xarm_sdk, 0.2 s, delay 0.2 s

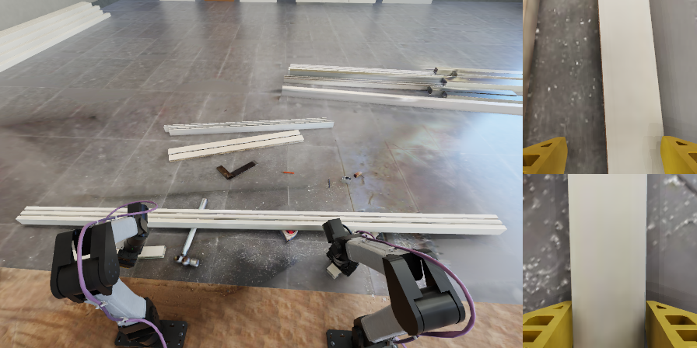R 251 -302 -4, 24 -29 -93, -75 -66 1, 40. L 234 483 18, -3 55 -83, 100 4 -1, 56. Camera -123 -26 845, 69 4 -73, 5 -100 0
right.set_servo_cartesian([250.7, -302.1, -3.6, 179.4, -22.1, -48.3])
right.set_gripper_position(366)
left.set_servo_cartesian([234.3, 483.1, 17.7, -179.5, -33.5, 92.2])
left.set_gripper_position(510)

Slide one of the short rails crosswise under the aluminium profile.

right.set_servo_cartesian([264.7, -295.9, -1.4, 180.1, -21.2, -23.6])
right.set_gripper_position(0)
left.set_servo_cartesian([234.3, 483.1, 17.7, -179.6, -33.5, 92.4])
left.set_gripper_position(513)
